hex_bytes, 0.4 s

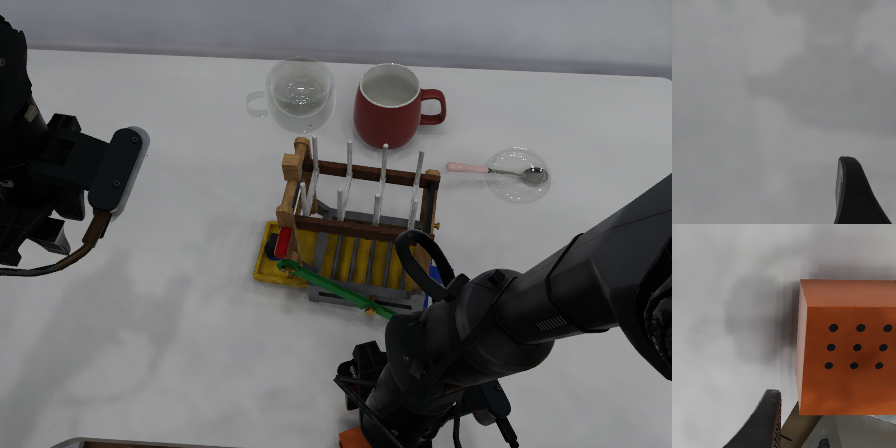R 39 624 146, -16 99 -6, 33 0 -94, 82. L -255 505 315, -5 100 0, -14 0 -99, 29. Camera 694, 0 84 54, 100 0 0

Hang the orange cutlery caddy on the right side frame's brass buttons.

7F17F08D18167E68202EA800800800800800800B36
